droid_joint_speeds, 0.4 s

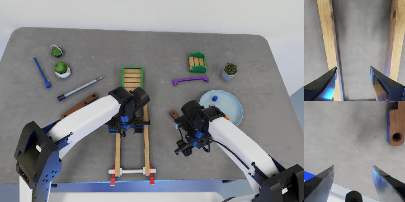R joints 24 88 61 -66 0 -6, 226 -209 72, -9 -2 -100, 49 -87 -2, 50. L joints -43 116 96 -69 1 -43, 287 32 74, -2 -2 -100, 1 -100 2, 45. Camera 3 -1 842, 48 -7 -88, -1 -100 8

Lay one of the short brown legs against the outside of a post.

[-0.12, 0.45, 0.48, 0.07, 0.01, -0.32, 0.41, 0.00, 0.00, 0.00, -0.01, 0.00, 0.00, 0.45]
